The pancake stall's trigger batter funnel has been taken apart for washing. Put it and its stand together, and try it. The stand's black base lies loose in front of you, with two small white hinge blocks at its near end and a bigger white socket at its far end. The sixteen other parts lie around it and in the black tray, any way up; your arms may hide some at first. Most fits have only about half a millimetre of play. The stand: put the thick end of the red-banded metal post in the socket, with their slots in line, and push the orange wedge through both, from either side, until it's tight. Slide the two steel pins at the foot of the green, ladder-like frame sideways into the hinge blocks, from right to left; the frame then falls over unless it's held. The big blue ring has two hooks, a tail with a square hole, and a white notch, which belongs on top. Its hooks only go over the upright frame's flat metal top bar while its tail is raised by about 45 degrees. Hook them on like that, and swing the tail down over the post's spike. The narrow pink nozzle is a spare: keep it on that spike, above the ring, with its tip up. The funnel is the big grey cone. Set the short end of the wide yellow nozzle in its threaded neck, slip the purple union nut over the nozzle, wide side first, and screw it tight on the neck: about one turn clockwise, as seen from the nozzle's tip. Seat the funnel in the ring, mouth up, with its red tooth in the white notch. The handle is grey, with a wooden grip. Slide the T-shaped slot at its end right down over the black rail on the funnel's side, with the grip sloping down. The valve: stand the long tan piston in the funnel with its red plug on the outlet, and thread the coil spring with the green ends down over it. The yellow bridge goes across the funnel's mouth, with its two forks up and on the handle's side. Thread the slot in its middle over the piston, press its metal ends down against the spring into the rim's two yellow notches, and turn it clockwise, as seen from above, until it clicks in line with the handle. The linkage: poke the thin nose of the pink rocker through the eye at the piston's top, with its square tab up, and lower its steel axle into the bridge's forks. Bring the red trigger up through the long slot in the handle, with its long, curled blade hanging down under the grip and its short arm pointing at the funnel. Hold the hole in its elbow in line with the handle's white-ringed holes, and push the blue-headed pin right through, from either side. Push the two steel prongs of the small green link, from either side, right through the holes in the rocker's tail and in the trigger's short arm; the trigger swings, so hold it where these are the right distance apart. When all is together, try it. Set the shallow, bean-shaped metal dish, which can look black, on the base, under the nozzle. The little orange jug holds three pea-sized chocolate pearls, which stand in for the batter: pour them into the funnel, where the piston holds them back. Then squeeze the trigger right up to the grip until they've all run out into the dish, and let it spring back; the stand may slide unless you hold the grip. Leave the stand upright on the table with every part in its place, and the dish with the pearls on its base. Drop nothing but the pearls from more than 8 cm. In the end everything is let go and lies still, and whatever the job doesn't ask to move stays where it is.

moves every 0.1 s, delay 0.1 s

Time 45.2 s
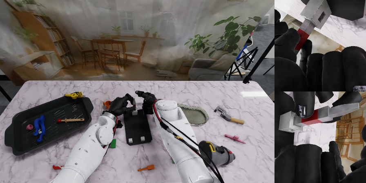C548 R503651375413491548479418447040e549616253 L497658369595525519480501598012e445617252

R507495470509488487494
R506495470509489487500
R505496469510488488500
R505497469509488488500
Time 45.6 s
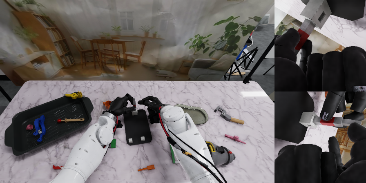C548 R506650363406503533475430433029e560619244 L497658369595525519480501598012e445617252

R507497469509488488500
R505496469509488488500
R506497468509488488500
R505497468509488488500
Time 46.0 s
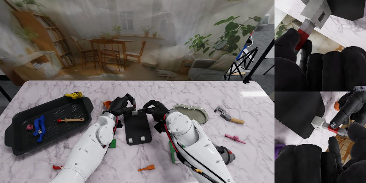C548 R509649351403516519475444421029e572619236 L497658369595525519480501598012e445617252

R506498469508488488500
R505499468508488488500
R506500469509488488500
R505501468509488488500
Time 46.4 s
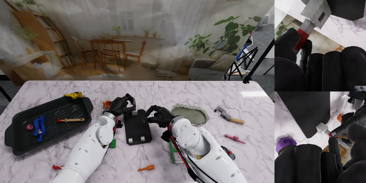C548 R512648339405532506480459411029e583616229 L497658369595525519480501598012e445617252

R506501468508489487500
R505502468508488488500
R505503468508488488500
R506505468508488488500
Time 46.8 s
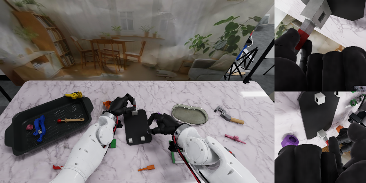C548 R516649327413549497489473404029e593610224 L497658369595525519480501598012e445617252

R505507468508488488500
R506510468508488488500
R506513467508488488500
R506516467508488488500
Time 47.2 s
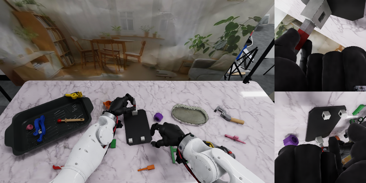C548 R519653315424565491501487401029e601604219 L497658369595525519480501598012e445617252

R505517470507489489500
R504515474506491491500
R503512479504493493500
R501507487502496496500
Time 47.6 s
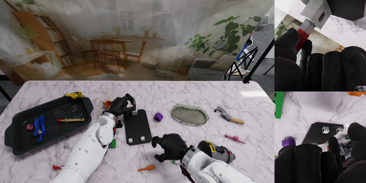C548 R521658305435575489513496401029e606599216 L497658369595525519480501598012e445617252

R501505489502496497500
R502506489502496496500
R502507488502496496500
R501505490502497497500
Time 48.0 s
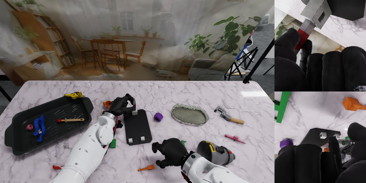C548 R521660302440579488517499402029e607597215 L497658369595525519480501598012e445617252

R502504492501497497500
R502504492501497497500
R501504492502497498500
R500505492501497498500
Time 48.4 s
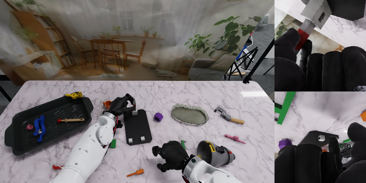C548 R522662299443581489521501402029e608595215 L497658369595525519480501598012e445617252

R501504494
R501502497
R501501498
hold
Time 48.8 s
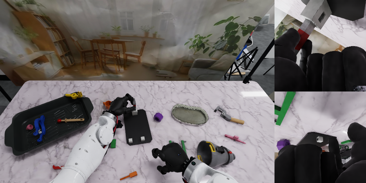C548 R522662298444582488522501402029e608596215 L497658369595525519480501598012e445617252

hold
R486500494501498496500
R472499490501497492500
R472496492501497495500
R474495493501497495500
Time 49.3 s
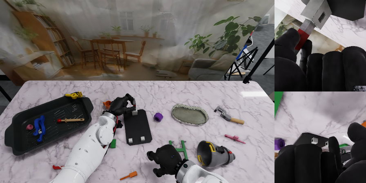C548 R515663295451586487525500403029e606599215 L497658369595525519480501598012e445617252

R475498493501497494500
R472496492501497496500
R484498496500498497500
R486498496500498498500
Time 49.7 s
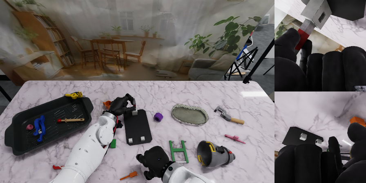C548 R507662293458590487528499404029e601603217 L497658369595525519480501598012e445617252

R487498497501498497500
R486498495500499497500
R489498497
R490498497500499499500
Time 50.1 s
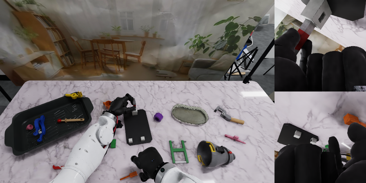C548 R503662291463592487529498404029e598606218 L497658369595525519480501598012e445617252

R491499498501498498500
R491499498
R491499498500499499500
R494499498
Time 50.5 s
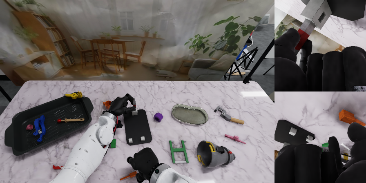C548 R500662291465593487531498405029e597608219 L497658369595525519480501598012e445617252

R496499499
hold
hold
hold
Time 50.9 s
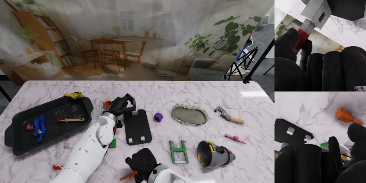C548 R499662290465593487531498405029e595609219 L497658369595525519480501598012e445617252

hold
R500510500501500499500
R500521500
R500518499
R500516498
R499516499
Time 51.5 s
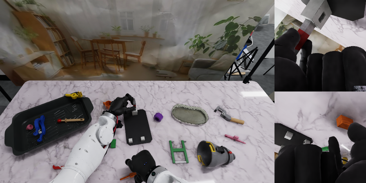C548 R498667291466593488531499405029e594610219 L497658369595525519480501598012e445617252

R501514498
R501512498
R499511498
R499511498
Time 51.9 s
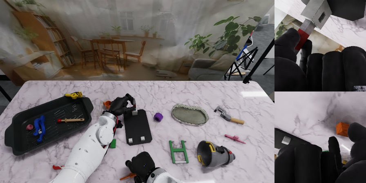C548 R498672291466593488531499405029e593610219 L497658369595525519480501598012e445617252

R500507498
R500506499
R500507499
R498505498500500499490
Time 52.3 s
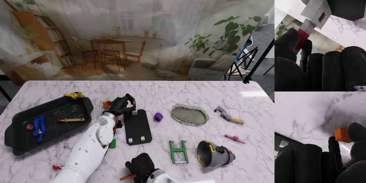C548 R498675290466593488531499405029e592611219 L497658369595525519480501598012e445617252

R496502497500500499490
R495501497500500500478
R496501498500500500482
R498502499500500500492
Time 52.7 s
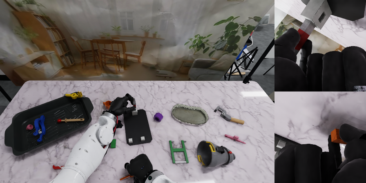C548 R496675290467593488531499405013e591612218 L497658369595525519480501598012e445617252

R500502499500500500492
R501502499500500500492
hold
hold
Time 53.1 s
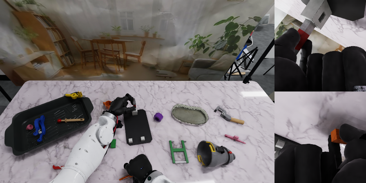C548 R496675290466593489531500405013e591612218 L497658369595525519480501598012e445617252

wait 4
R501489499
R501478499
R507470511500501501492
R515470521
R522479529501502502492
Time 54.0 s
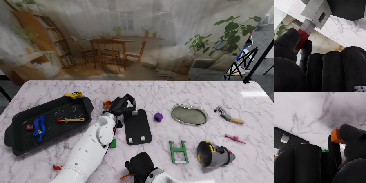C548 R500667292466593486530497405013e594610219 L497658369595525519480501598012e445617252

R524486530502502503492
R526491531502502502492
R518495521
R517494523501502500492
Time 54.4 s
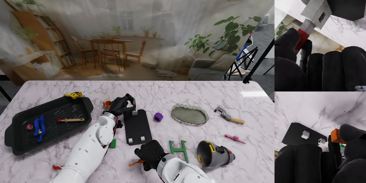C548 R508663302463592489528499404013e598607222 L497658369595525519480501598012e445617252

R519494526500502502492
R524493534501503501492
R516495523
R514495523501501501492
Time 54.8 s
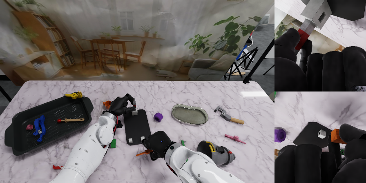C548 R515662311462592489525499403013e599605225 L497658369595525519480501598012e445617252

R515495528500501502492
R521494537501503502493
R513494526
R509495525501502501493
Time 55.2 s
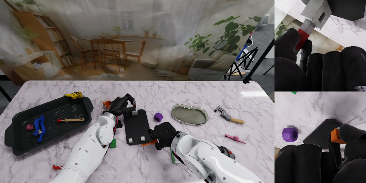C548 R522661321459591489523499403013e599606229 L497658369595525519480501598012e445617252

R507496531500502502493
R511495539500503503493
R507496525
R503497526501502501493
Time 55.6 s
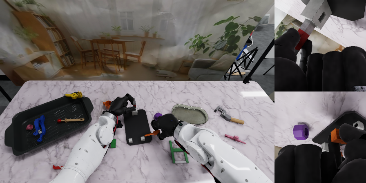C548 R525661332457590490521499402013e596607235 L497658369595525519480501598012e445617252

R499498532500502502493
R499497539500503503493
R500498526
R499499526500502502493
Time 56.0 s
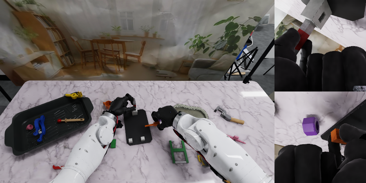C548 R525661344454588491518499402013e591609243 L497658369595525519480501598012e445617252

R497499532
R497498539501502503493
R498498527
R498501525500502502493
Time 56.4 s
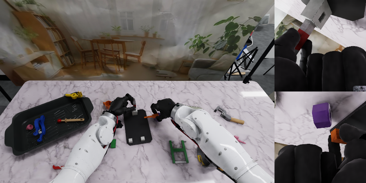C548 R524661356451587492515499401013e585609251 L497658369595525519480501598012e445617252

R496502531499502502493
R496501535500502502493
R498499524
R496506513
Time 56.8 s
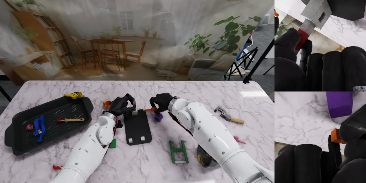C548 R523663366449586492513499401013e579608259 L497658369595525519480501598012e445617252

R493511509500501501493
R492512507
R494510507
R495507506
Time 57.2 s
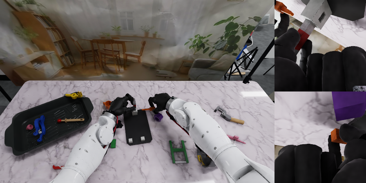C548 R521668369449586493512498401013e574608262 L497658369595525519480501598012e445617252

R495504505
R495503504
R495503504
R495504504
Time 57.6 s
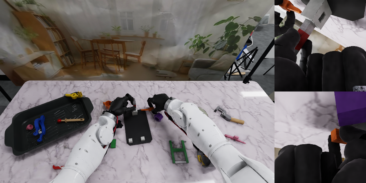C548 R520671370449585493512498401013e572607264 L497658369595525519480501598012e445617252

R496503504
R496500503
R497498502
R497497502
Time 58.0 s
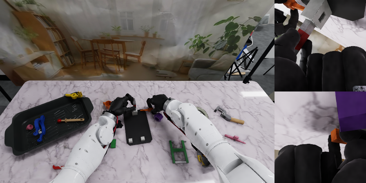C548 R520672371449586493511498401013e570607266 L497658369595525519480501598012e445617252

R498497502
R497497502
R497497501
R497497501
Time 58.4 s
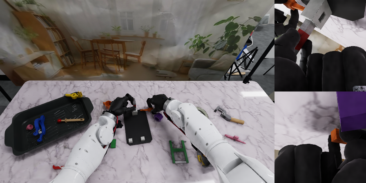C548 R519672371449586493512498401013e570607266 L497658369595525519480501598012e445617252

R497497501
R498497501
R498497501
R497497501
R497497501
R498497501
R498497501
R497497501
R497497501
R498497501
R498497501
R497497501
R497497501
R498497501
R498497501
R497497501
R497497501
R498497501
R495496501
R492495500501497500493
R490495499501496500493
R491495500501497501493
R495496501
R497497501
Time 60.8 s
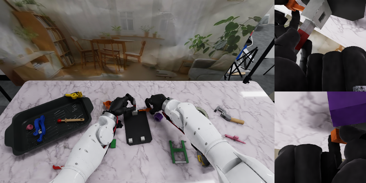C548 R517672371449585491515499401013e570607266 L497658369595525519480501598012e445617252

R497497501
R497497501
R498497501
R498497501
R497497502
R497497502
R497497501
R498497501
R498497501
R498497501
R498497501
R498497501
R498497501
R498498501
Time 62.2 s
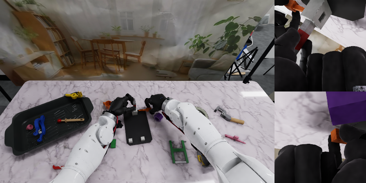C548 R517671371449585491515499401013e569606266 L497658369595525519480501598012e445617252

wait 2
R496499500
R493499500
R493499500500499500493
R493499499
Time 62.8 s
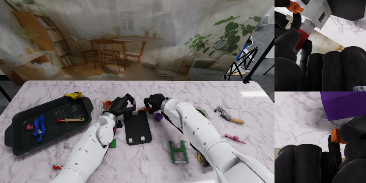C548 R515671371448585491516499401013e569607266 L497658369595525519480501598012e445617252

R493500499
R493500499
R493500498
R493500498
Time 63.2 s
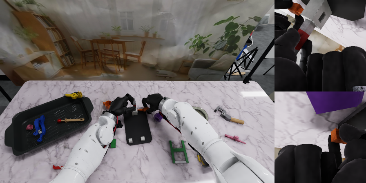C548 R513671371449585491516499401013e568607267 L497658369595525519480501598012e445617252

R492500498
R492500499
R492500499
R492500499
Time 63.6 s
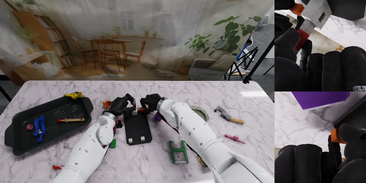C548 R510671370449585491516499401013e567607267 L497658369595525519480501598012e445617252

R493500499
R492500498
R493500499
R492500499
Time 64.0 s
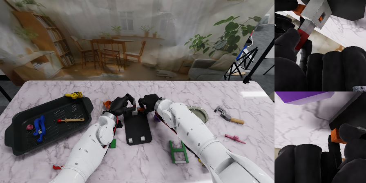C548 R507671370449585491516499401013e566607267 L497658369595525519480501598012e445617252

R492500498
R493500498
R493500499
R490500498
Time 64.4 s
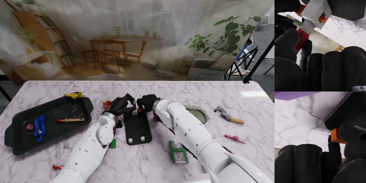C548 R506671369449586491516499401013e565608266 L497658369595525519480501598012e445617252

R489500498
R488500497
R486500496
R486499496
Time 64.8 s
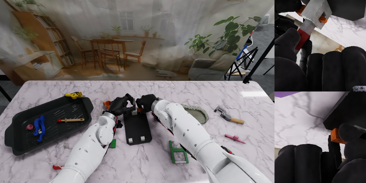C548 R505671370449586492515499401012e564608267 L497658369595525520479501598012e445617252

R487499496
R500500500500500500494
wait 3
R499500499500500500514 L502500499500501500514
R499500499500500500510 L502500499500501500510
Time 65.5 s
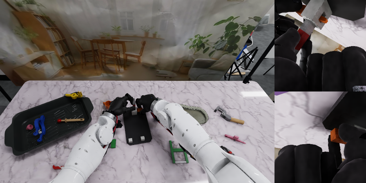C548 R504671370449586492514499401012e563608267 L497658369595525520479501598012e445617252

R499500500500500500506 L501500499500501500506
L501497501
L501497501
L501496501
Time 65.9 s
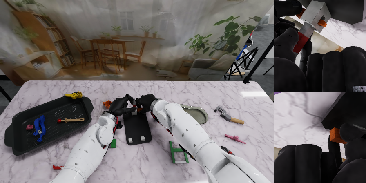C548 R504671370449586492514499401014e563608266 L497659368595525519480502598015e445617252

R501500500500500500512 L500497501501500499512
R503500500500500500512 L499498501501500499512
R505501501500500500507 L497499501501500499506
R507501501 L496498502
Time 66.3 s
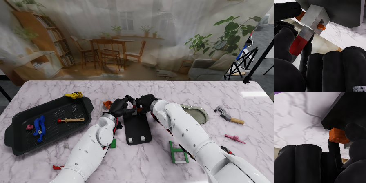C548 R504671369449586492515500401025e564608266 L497661367595525518481503598024e444617252

R509489502 L486490501
R510476502 L477481500
R509467503 L472477499
R509468503 L472476498
